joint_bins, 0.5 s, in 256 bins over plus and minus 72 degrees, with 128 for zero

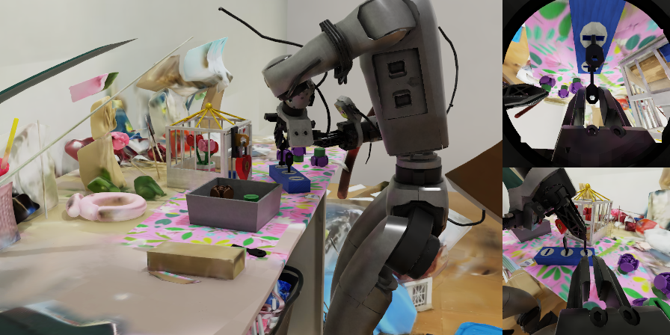R joints 9 -47 52 25 38 -69 6, 163 -167 78, 84 52 -14, 53 -85 0, 7. L joints -73 15 -76 3 86 -48 -38, 227 -115 80, 29 -45 -84, 85 52 2, 18. Camera -66 1226 368, 26 -94 -24, -96 -26 0

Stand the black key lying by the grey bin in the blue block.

128 128 128 128 128 128 128 21 128 127 128 129 128 128 128 0
